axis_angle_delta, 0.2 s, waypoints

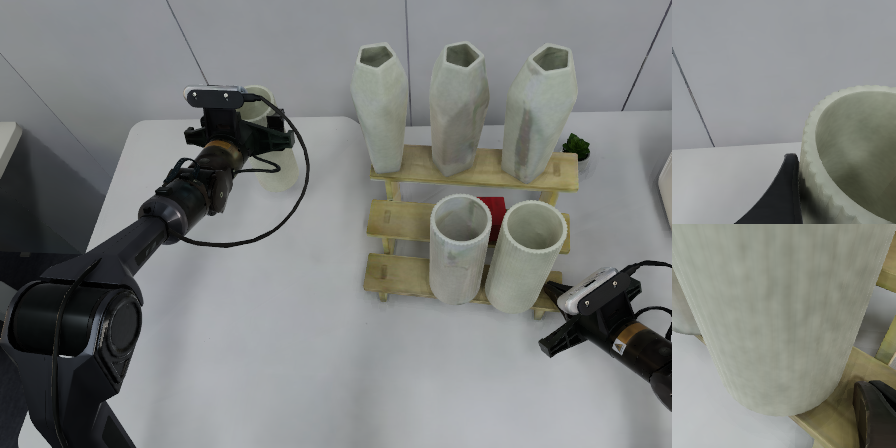R 344 -190 65, 71 51 -49, 60 -80 2, 0. L 564 266 228, 91 -7 -41, -7 -100 0, 76. Camera 5 -2 862, 49 17 -86, 8 -99 -14

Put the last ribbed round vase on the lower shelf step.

right position: -1.3 -0.8 -2.5; rotation: -0.38 0.92 -0.14 6.0
left position: -3.2 -2.2 1.8; rotation: -0.01 -0.36 -0.93 2.8; gripper: 3.5
